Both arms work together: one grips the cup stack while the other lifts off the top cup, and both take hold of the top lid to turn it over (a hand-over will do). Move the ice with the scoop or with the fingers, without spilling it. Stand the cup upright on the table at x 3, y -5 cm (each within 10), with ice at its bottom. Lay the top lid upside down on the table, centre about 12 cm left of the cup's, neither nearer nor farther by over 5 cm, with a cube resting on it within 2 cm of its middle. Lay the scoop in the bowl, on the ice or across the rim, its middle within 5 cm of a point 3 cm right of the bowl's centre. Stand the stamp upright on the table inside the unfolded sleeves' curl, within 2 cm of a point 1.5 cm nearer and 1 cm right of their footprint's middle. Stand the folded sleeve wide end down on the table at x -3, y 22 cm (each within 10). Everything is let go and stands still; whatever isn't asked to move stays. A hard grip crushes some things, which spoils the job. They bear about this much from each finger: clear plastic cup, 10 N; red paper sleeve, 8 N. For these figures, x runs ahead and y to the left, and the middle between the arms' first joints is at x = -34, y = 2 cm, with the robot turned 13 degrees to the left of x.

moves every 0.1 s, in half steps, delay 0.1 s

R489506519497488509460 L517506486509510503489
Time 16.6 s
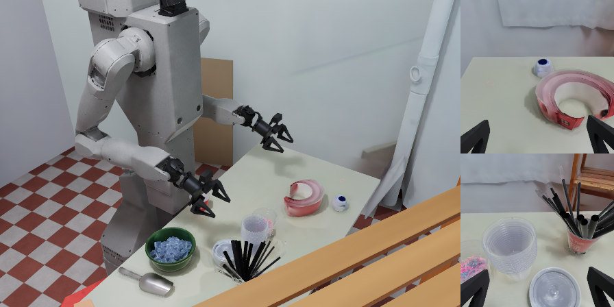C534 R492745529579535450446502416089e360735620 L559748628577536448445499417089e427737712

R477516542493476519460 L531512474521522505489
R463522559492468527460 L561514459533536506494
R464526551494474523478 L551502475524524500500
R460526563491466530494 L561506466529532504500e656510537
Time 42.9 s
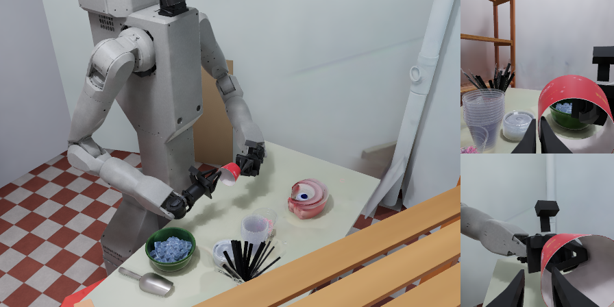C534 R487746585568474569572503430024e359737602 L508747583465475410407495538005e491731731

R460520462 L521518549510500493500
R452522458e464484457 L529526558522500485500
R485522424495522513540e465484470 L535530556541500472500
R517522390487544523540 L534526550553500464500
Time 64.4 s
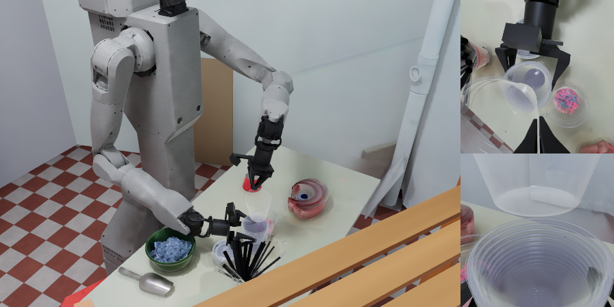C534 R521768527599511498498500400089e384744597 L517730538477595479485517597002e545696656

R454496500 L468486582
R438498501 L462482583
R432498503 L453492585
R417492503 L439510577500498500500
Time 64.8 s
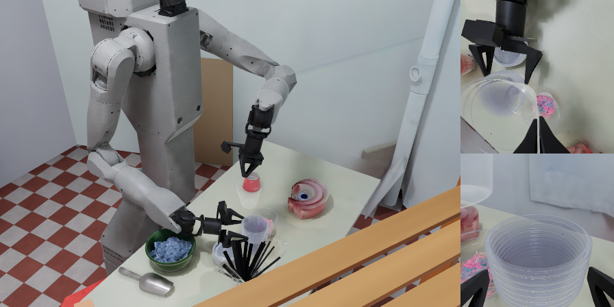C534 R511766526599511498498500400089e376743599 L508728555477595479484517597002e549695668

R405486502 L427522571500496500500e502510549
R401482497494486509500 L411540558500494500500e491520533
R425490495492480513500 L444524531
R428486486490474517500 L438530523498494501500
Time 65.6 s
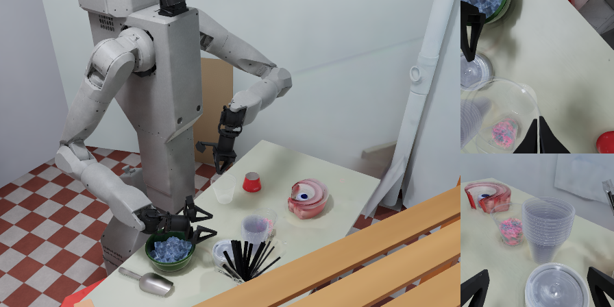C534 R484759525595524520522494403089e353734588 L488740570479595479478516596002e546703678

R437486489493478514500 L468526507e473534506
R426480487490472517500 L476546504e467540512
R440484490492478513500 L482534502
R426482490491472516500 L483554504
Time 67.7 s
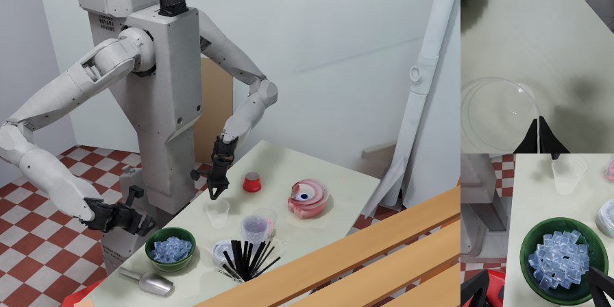C534 R429745516543565563583499444089e323695550 L482771572479595479476516596002e532718685

hold
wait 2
L500500500500500500514
L500500500500500500514
L502498499500500500508
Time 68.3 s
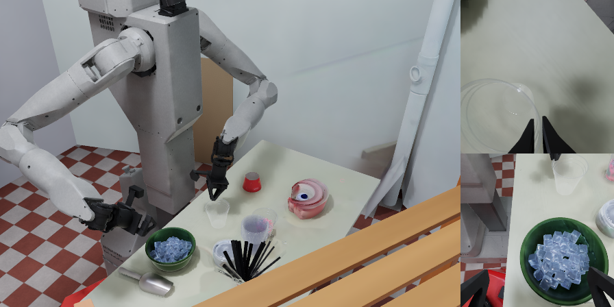C534 R429745516543565563583499444089e323695550 L482772572479595479476516596011e532718685

L502496499
L502496499
hold
L502490499
L503482498
L506468494
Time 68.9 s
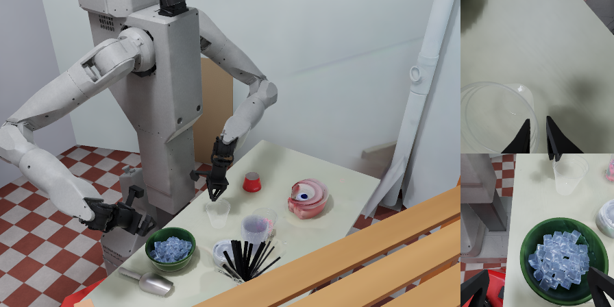C534 R429745516543565563583499444089e323695550 L482772572479596479476516596015e532718684

L509454492
L509442453499500498540
L507436418500500500540
L499458373506504494540
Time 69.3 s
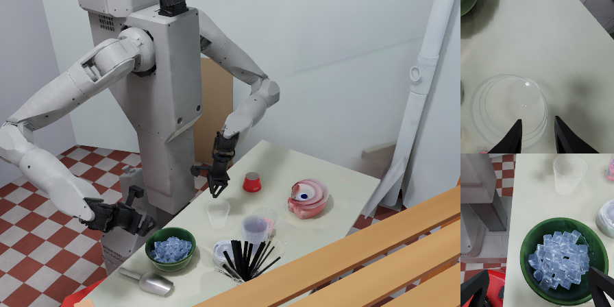C534 R429745516543565563583499444089e323695550 L483762565479596481476514596049e534715676

L493482353514510488540e473476328
L488504339520512484529e455466301
L484510318522514483513e436452280
L489518312524514482500e424440276
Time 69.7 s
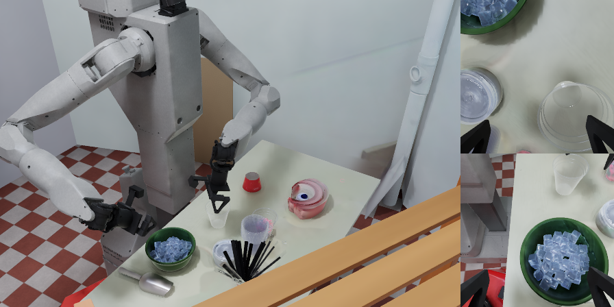C534 R429745516543565563583499444089e323695550 L483762546483598488481508598089e531712653

L493522304524514482500e407428273
L503542329519512485500e410442310
L510562358515508487500e412458347
L511566391512506492500e423472386
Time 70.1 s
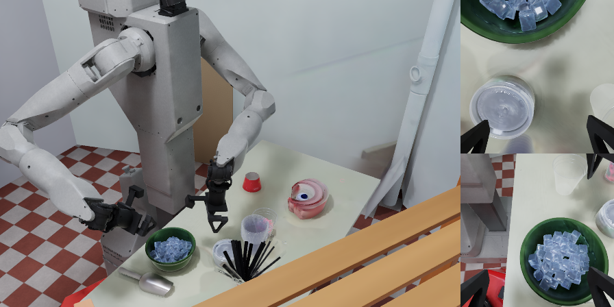C534 R429745516543565563583499444089e323695550 L484766527489599496486502599090e523707633

L513562423507504496500e437484422
L506538459e462492458
L498510489
L494496502
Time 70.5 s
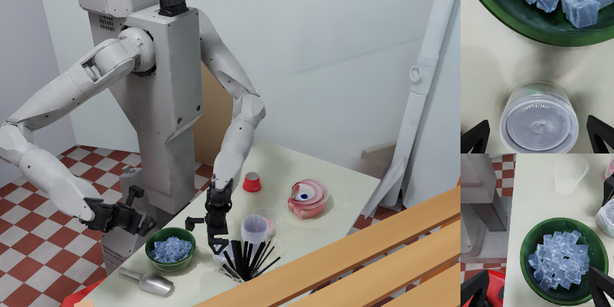C534 R429745516543565563583499444089e323695550 L484774516491600498489501599090e514705621

hold
L504502502
L504502502
hold
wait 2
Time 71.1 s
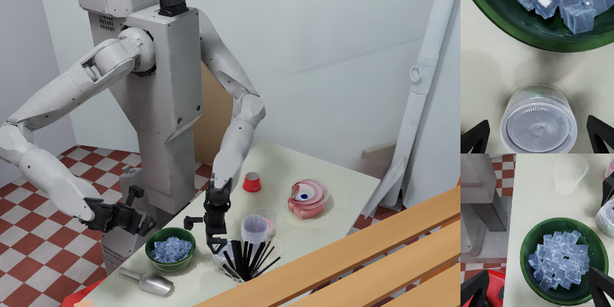C534 R429745516543565563583499444089e323695550 L484774516491600499489500599090e514705621

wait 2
L502516499
L501534497
L503540498
L504536502
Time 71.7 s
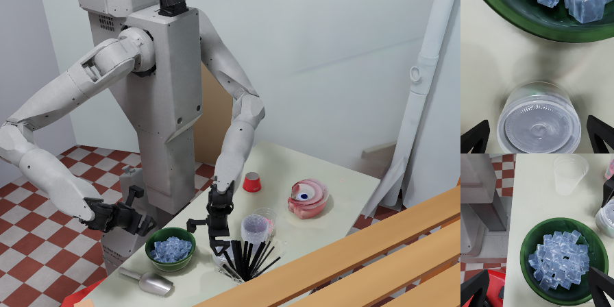C534 R429745516543565563583499444089e323695550 L487778517491600499487500599090e514705622

L500518500
L495504496
L493500497
L493500497
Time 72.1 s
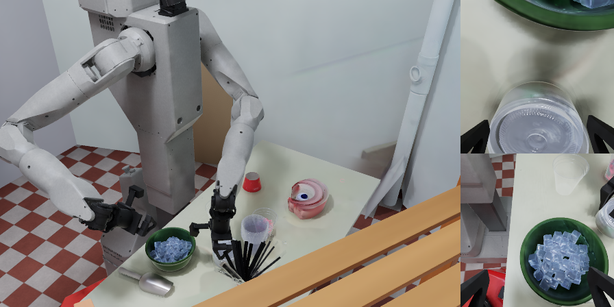C534 R429745516543565563583499444089e323695550 L488781517491600500487499599090e513706622

L494500499
L494500499
L494500499
L494500499
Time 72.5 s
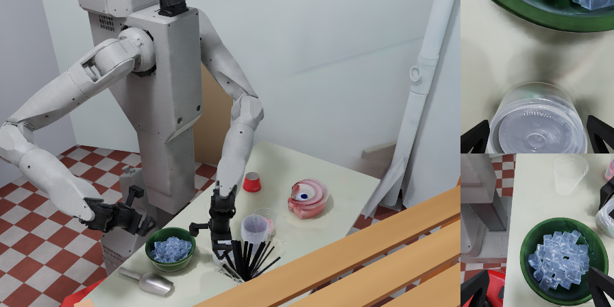C534 R429745516543565563583499444089e323695550 L488781517491600500487499599090e513706622

hold
hold
hold
hold
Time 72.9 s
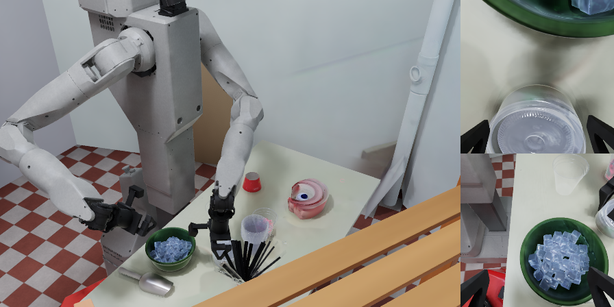C534 R429745516543565563583499444089e323695550 L487781517491600500487499599090e512706622

L499496498
L495492496
L493494493
L491498490
L492498491
L498498497
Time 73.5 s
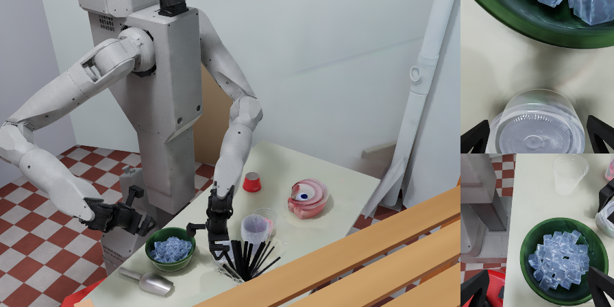C534 R429745516543565563583499444089e323695550 L486781516491600499488500599090e512706621

L504500499
L506500501
L506500501
L504498499
hold
L502504496
L503506491
L502508492
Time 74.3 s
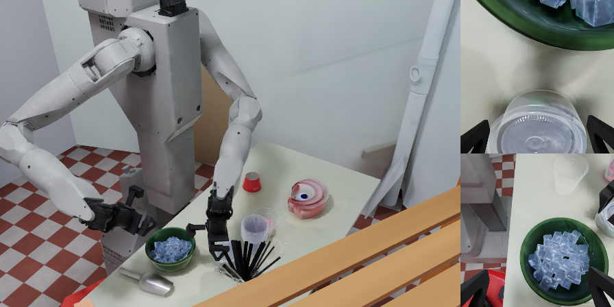C534 R429745516543565563583499444089e323695550 L486781515491600500487499599090e511706620

L496506493
L496502498
L494500499
hold
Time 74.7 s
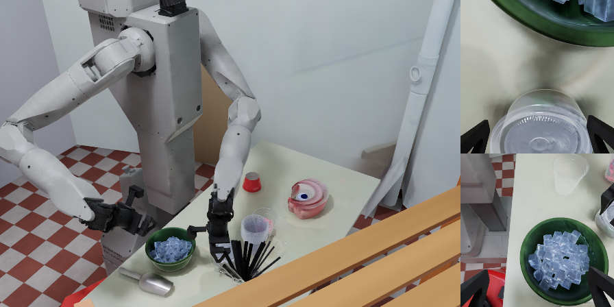C534 R429745516543565563583499444089e323695550 L487782514491600500487499599090e510706619

hold
L502502499
L507504500
L511504502
L514502503
L508500502
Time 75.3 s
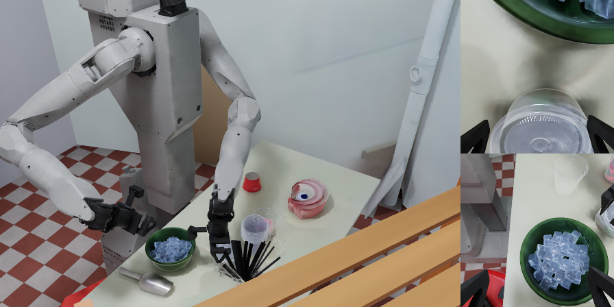C534 R429745516543565563583499444089e323695550 L487783514491600499488500599090e510706619

L504498499
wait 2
L507498500
L508500502
L510500501
L514500503
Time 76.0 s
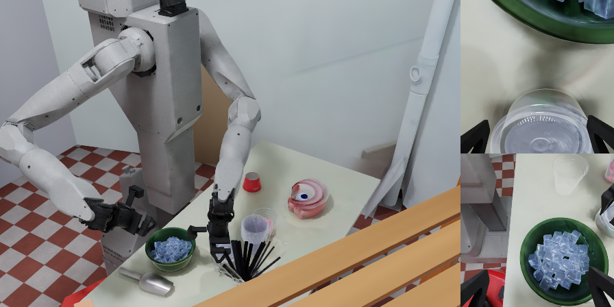C534 R429745516543565563583499444089e323695550 L487783514491600499488500599090e510706620

L511500502
L508500502
L504500499
L503498501
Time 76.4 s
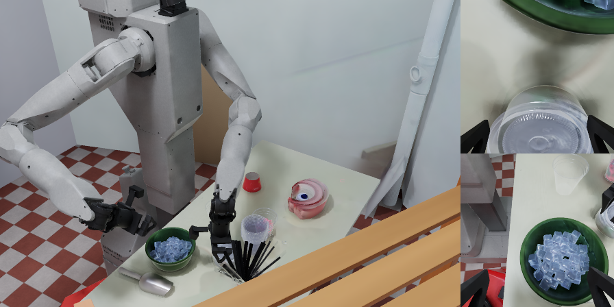C534 R429745516543565563583499444089e323695550 L488783515491600499488500599090e510706620

hold
hold
hold
hold
hold
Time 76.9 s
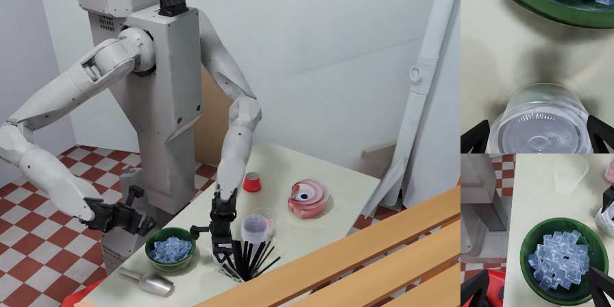C534 R429745516543565563583499444089e323695550 L489783515491600499488500599090e511706620

L500500500500498500492
L500500500500498500492
L500500500500500500494
L500502500500500500494
L500500500500500500494
L498500501500500500504
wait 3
L500486500
L500472500
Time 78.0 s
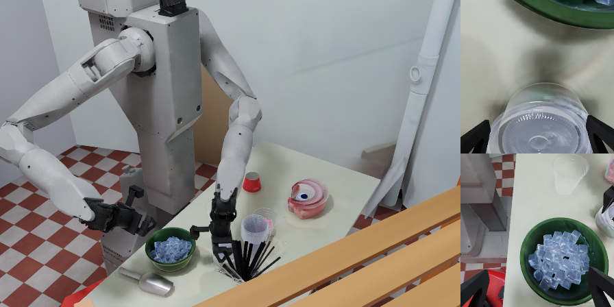C534 R429745516543565563583499444089e323695550 L489782515491600499488500599088e511706620

L502478499
L505488497
hold
hold
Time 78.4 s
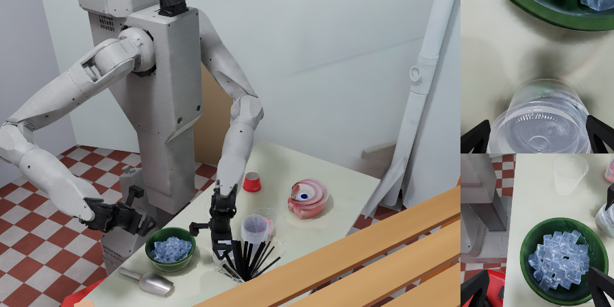C534 R429745516543565563583499444089e323695550 L489779514491600499488500599088e513705620

hold
L489482512
L477462523
L469438540
L470424549
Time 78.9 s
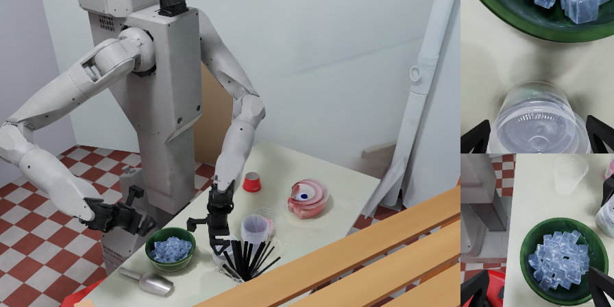C534 R429745516543565563583499444089e323695550 L484773519490600500487499599088e517705624

L490414574
L510412594
Re496490493 L527416605e597460577
Re496490493 L532420604e594450574
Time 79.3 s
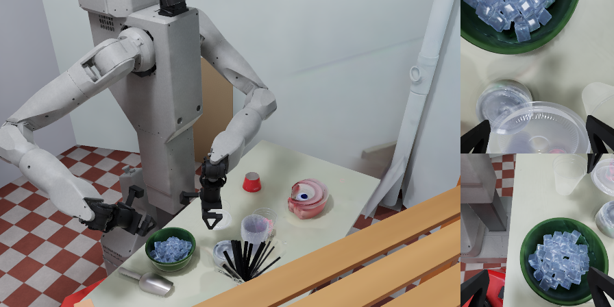C534 R429745516543565563583499444089e323696550 L481757534490599500488499599088e528703634

R524500515507500496460 L534430590495496503500
R552496527513500491460 L534442579490494509500
R589494546520500484460 L527462576478486532500
R611488550524502479481 L525478577469478547500e511562678
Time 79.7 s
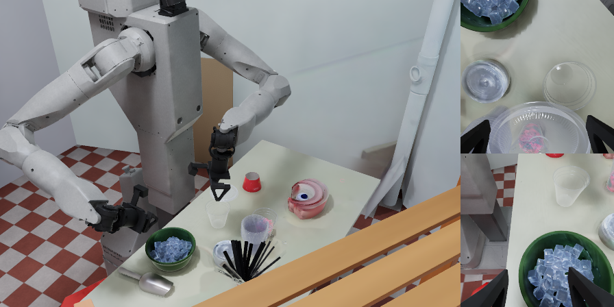C534 R437746524546555569583500444038e326698549 L487741551483598491484507599088e542699654

R623486554526502478500e557534459 L528488578463472559500e486580705
R628486554528502477500e565540464 L528492578466474557500e472576698
R573490526514498488500 L526492567470476549500e467564672
R581486520514500486500e553542489 L523496562469478547500e456556660
